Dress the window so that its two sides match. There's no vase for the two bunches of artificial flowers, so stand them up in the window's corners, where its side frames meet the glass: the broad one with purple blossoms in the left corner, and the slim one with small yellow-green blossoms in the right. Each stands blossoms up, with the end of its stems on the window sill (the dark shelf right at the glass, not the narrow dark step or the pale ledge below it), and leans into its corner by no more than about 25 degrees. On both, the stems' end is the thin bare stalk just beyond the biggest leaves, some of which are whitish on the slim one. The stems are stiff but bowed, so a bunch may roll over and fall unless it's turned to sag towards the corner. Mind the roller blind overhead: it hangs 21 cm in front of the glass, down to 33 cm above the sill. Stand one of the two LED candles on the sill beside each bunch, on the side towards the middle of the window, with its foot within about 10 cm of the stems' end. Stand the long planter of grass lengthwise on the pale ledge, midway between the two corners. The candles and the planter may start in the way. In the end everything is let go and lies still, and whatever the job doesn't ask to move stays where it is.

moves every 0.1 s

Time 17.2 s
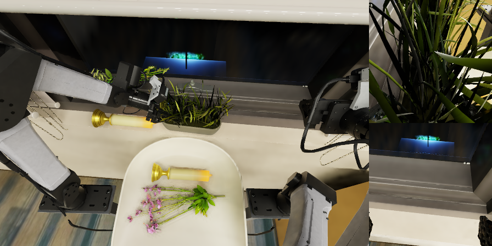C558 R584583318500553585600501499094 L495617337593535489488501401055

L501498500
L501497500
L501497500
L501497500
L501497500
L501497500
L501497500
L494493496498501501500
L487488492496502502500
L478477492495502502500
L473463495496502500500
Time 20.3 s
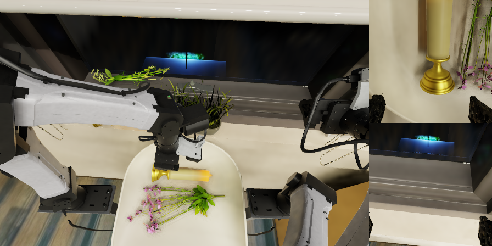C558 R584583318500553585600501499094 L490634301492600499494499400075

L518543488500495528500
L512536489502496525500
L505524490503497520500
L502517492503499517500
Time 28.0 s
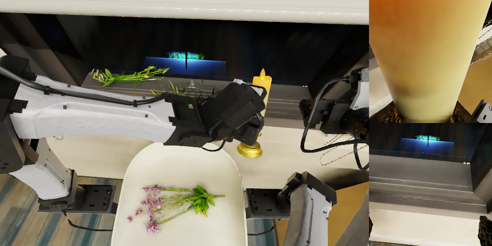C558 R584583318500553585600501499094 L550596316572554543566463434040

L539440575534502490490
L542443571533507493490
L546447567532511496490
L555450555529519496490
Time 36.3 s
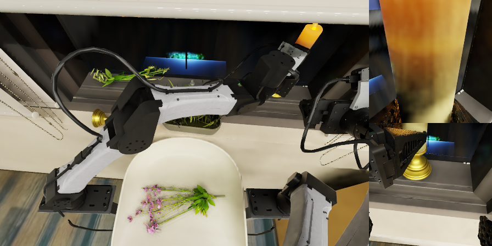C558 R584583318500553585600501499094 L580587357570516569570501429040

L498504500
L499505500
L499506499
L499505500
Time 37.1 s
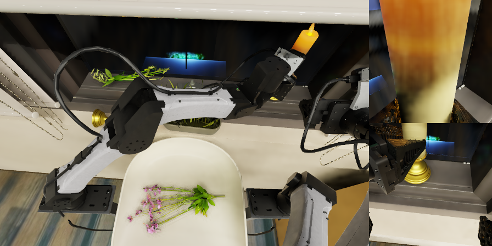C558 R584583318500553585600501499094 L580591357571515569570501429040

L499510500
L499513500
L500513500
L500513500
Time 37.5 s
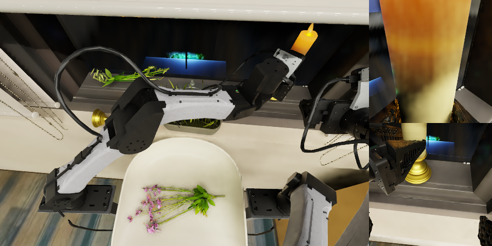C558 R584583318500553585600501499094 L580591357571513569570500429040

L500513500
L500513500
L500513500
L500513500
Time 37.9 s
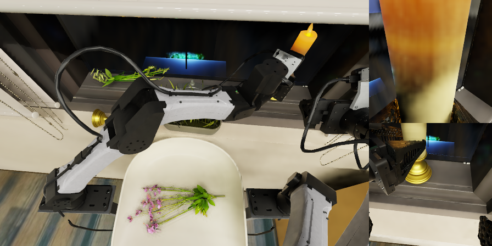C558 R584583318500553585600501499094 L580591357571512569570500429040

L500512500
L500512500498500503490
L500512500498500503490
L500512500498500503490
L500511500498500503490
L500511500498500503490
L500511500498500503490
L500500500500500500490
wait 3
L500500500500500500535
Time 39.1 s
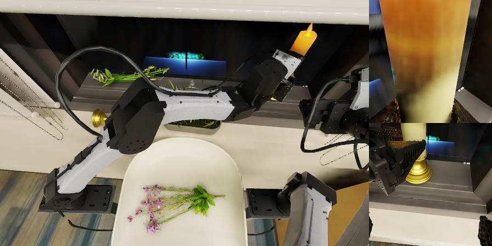C558 R584583318500553585600501499094 L580591357571512569570500429041

L500500500500500500535
L500500500500500500531
L499493500
L499485500
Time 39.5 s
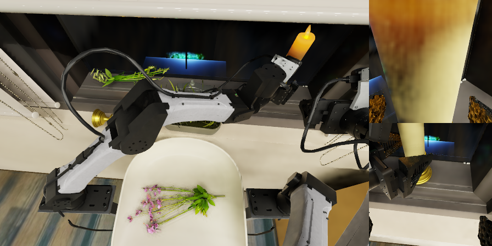C558 R584583318500553585600501499094 L580595357571515569570501429074

L499484500501500497500
L499484500501500497500
L499484500501500497500
L499485500501500497500
L499485500501500497500
L499485500501500497500
L493480495502500496500
L487475489502499495500
L479470481502499495500
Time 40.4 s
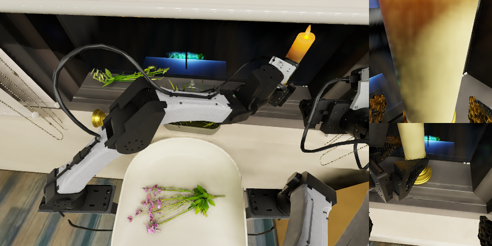C558 R584583318500553585600501499094 L577597355570517569570502429074

L474461475503499493500
L467452468502499491500
L462447461501499490500
L449452468497498488500
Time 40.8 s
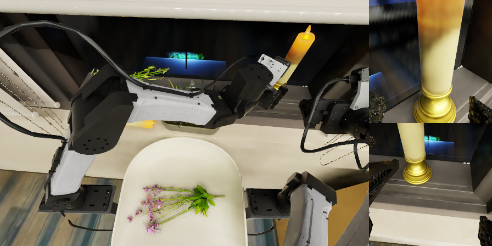C558 R584583318500553585600501499094 L565589346571518568569500428074

L438459478493497486500
L427472490488493486500
L424482496485491487500
L419490501482486488495
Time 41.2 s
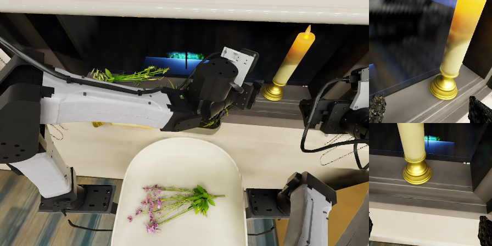C558 R584583318500553585600501499094 L542580340569519569572484432073

L417498501479483490495
L416506498476480492492
L414512499473476493495
L414516501473473493493
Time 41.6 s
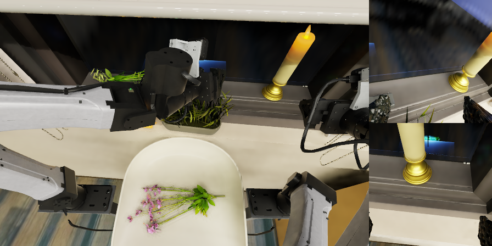C558 R584583318500553585600501499094 L517575339560526576578461451064

L414519502473471494495
L416523503474470493493
L418525503475469493495
L423528503477469491493
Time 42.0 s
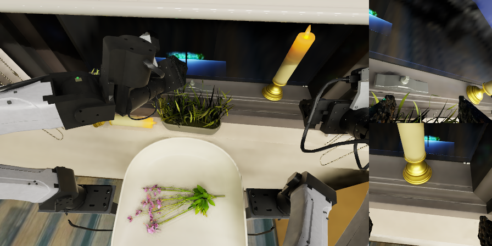C558 R584583318500553585600501499094 L493574340544537582580442484055

L426529503478470490495
L431532505479470489493
L434532506480470488495
L441536507480471486493
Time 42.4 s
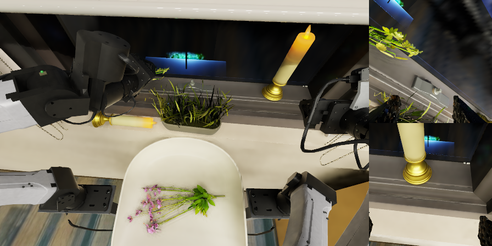C558 R584583318500553585600501499094 L473578344526547584568429518047

L445539506480472485495
L452542507480474484494
L457543507480475483500
L462543508479476483500
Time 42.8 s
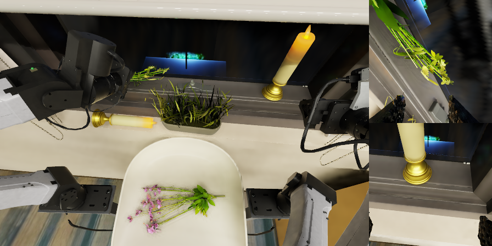C558 R584583318500553585600501499094 L458586348512557581544424547040

L465544508478476484500
L468545510475476485500
L471544511474476486500
L474533513475476486500
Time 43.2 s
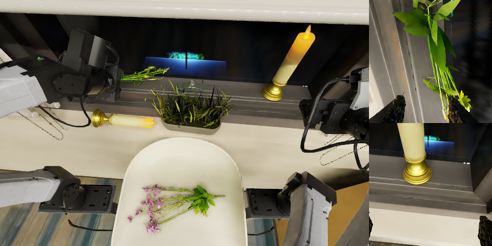C558 R584583318500553585600501499094 L446598354501572569515431571040

L477524515477477487500
L480518514479480490500
L483517512481483493500
L487515508484488496500
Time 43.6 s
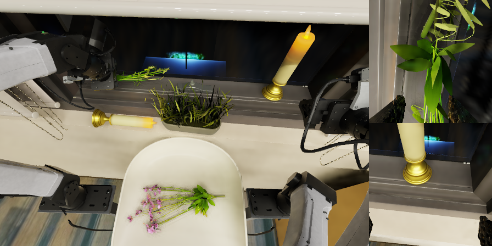C558 R584583318500553585600501499094 L440601362497582558491442581040

L489513505487491498500
L492512500490495500500
L494511496492497501500
L496511494493499502500
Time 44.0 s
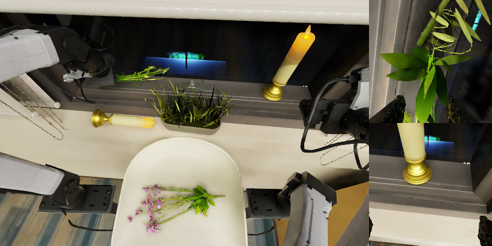C558 R584583318500553585600501499094 L439601364497584554485446583040

L496510495493499502500
L496510495493500502500
L496510495493500503500
L496508496495500502500
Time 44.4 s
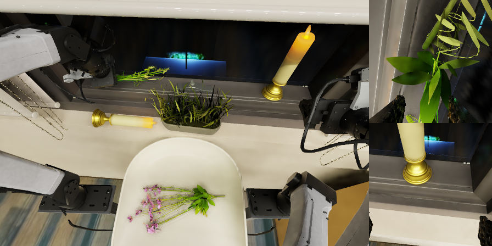C558 R584583318500553585600501499094 L438603363496586551485449585040

L497505497496500502500
L498502498
hold
hold
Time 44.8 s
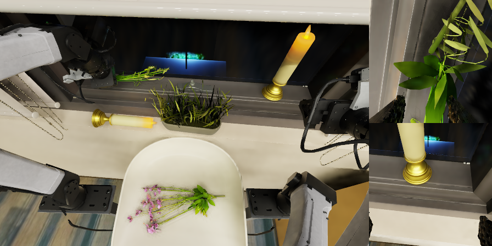C558 R584583318500553585600501499094 L438604362495587549485451586040

hold
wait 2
L500503507
L500506512
L500509517
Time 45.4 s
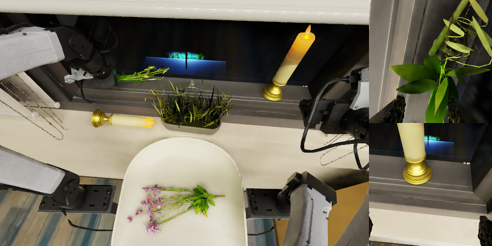C558 R584583318500553585600501499094 L438606363494588547485453587040

L500509519
L502506520504501500500
L502503517505502500500
L502505513504502500500
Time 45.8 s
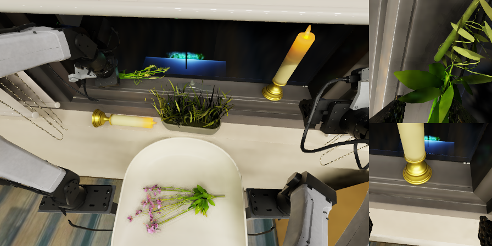C558 R584583318500553585600501499094 L438607367494588547485452587040

L501508511503502500500
L500510511
L500512510
L500513507
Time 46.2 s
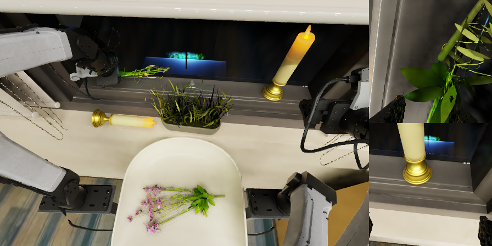C558 R584583318500553585600501499094 L438608370495587549485450585040

L501512504
L501512503
L501511503
L500512503
L500513504500501500495
L500514505499501500495
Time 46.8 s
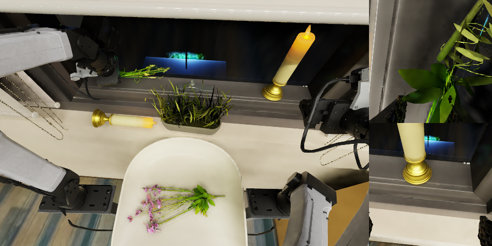C558 R584583318500553585600501499094 L438608370495587550485450585036

L501514504499501500491
L501514502499501500491
L501515501498501500491
L501516499497501501491
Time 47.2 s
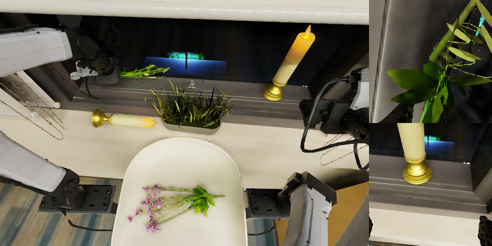C558 R584583318500553585600501499094 L437607372495585552484448584024

L501516498497502501491
L501517497496502501491
L502518495495502501492
L502519494495502501493
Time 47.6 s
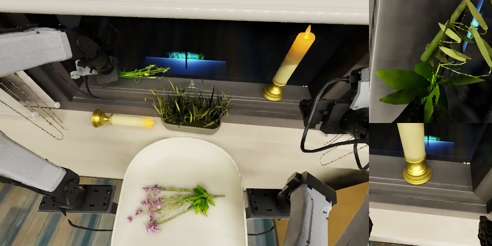C558 R584583318500553585600501499094 L437606373494584554484446583011

L502520493494502501495
L502520492493502501495
L502521491493502501495
L502521491493502501500
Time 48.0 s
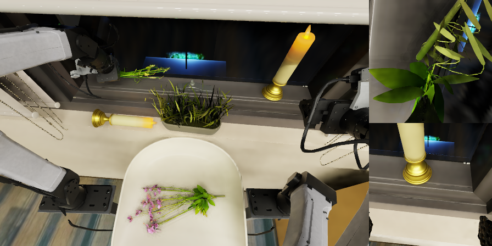C558 R584583318500553585600501499094 L437606373494584555484445582000

L502522490493502501500
L502522490493502501500
L501510494496501500500
L500498498500500500500
L500497499499505501515
L501496500498510502515
L504497501497515503539
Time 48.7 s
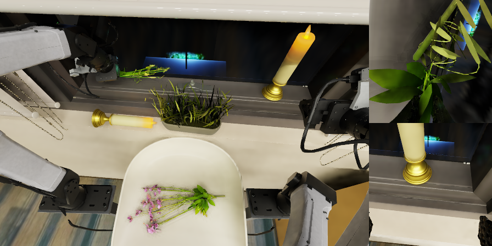C558 R584583318500553585600501499094 L437605374496584554488446583022

L507499502497518503530
L510498503497519503515
L508497501498514502500
L506496500499509501500
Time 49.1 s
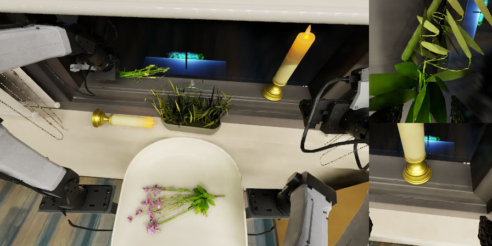C558 R584583318500553585600501499094 L438606375500585552501448585044

L504496498500505500500
L503495499500503500500
L502495499
L502495499
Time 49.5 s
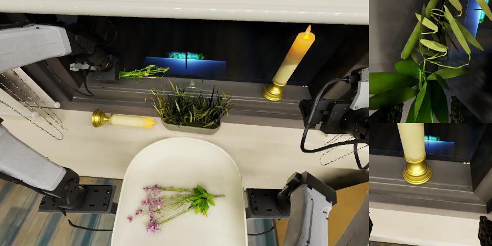C558 R584583318500553585600501499094 L439606375501586552503448586044

L502496499
L501496499
L501496500
L501496500
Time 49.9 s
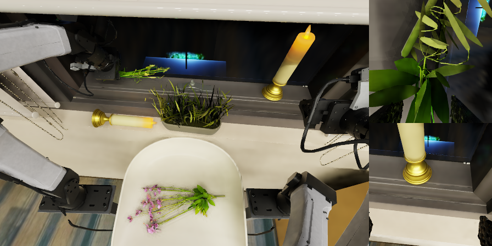C558 R584583318500553585600501499094 L439606374502586551504449586044

L500497500
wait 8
L500500500500501500500
L500502501499501500500
L501505501498501500500
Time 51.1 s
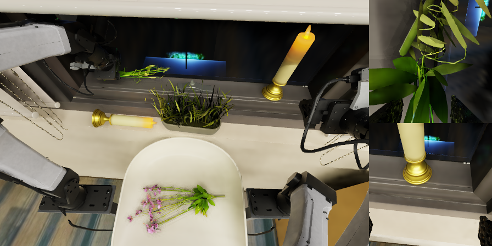C558 R584583318500553585600501499094 L439606374502586551504449586044

L500508501497501500500
L500508501497501500500
L500510501497501500500
L499513501496501500500
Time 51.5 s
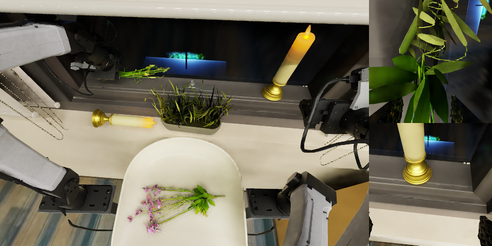C558 R584583318500553585600501499094 L439606374503586551505449586044

L499513501496500500500
L499516502495500500500
L499519501495500501500
L499519501495500501500
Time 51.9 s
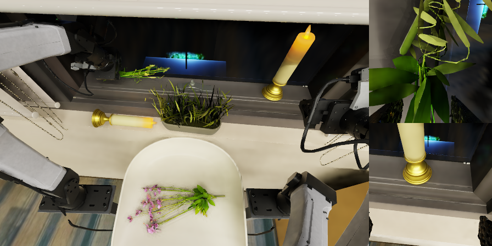C558 R584583318500553585600501499094 L439606374504586551505449586044

L499521501495500501500
L499523501494500501500
L499522501494500501500
L499521501495500501500
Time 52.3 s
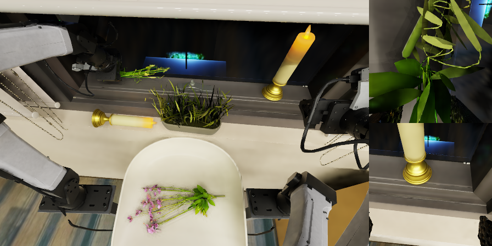C558 R584583318500553585600501499094 L440608374504587549505451587044

L499517501496500501500
L498516501496500501500
L498516501496500501500
L498516501496500501500
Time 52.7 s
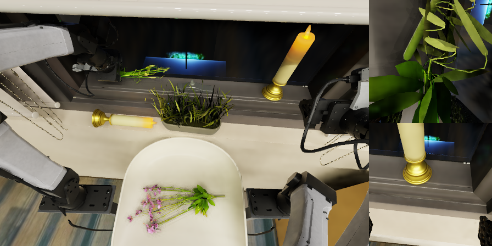C558 R584583318500553585600501499094 L439609374503588548506452588044

L499514501497500500500
L500508501
L500500500500500500500
hold
L500499500
L500498500
L500497499
L500496499
L500496499
L500498498500500500495
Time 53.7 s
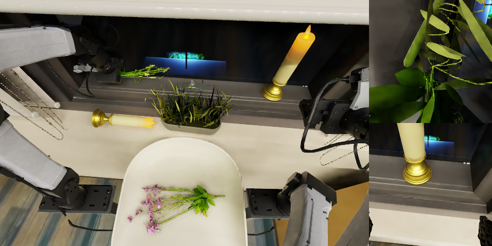C558 R584583318500553585600501499094 L439610375503588547506453588044

L500499497500500500495
L500500496500500500491
L499501495500500500492
L499502494500500500491
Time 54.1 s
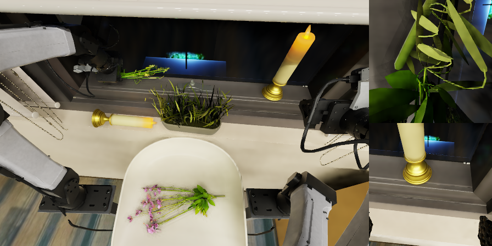C558 R584583318500553585600501499094 L439610375503588547506453588032

L499502493500500500492
L499503493500500500491
L499503492499500500491
L499504491499500500491
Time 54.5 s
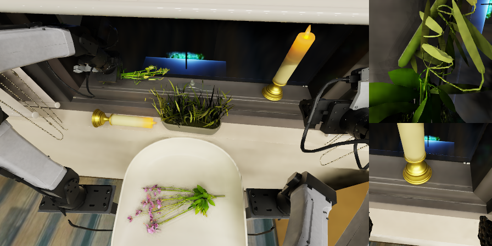C558 R584583318500553585600501499094 L439610375504588548506452587024

L499505491499500501491
L499505492498500501491
L499506493498501501491
L499506493498501502495
